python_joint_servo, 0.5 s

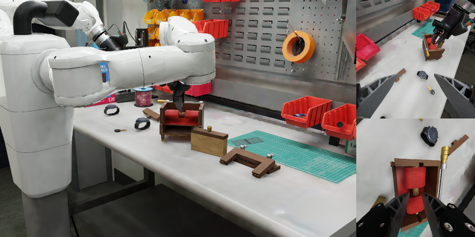R joints 8 -60 3 -87 2 20 78, 518 -20 122, 28 20 -94, 75 57 34, 27. L joints 111 32 -109 -90 -81 24 -56, 488 241 222, 35 -57 -74, -86 -51 0, 82. Camera -434 -978 471, 67 69 -28, 72 -70 0
right.servo_j([0.139, -1.055, 0.056, -1.522, 0.034, 0.355, 1.361])
right.gripper.move(0.027)
left.servo_j([1.934, 0.554, -1.895, -1.566, -1.411, 0.411, -0.977])
left.gripper.move(0.082)

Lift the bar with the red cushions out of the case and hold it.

right.servo_j([0.160, -1.074, -0.027, -1.501, 0.084, 0.348, 1.288])
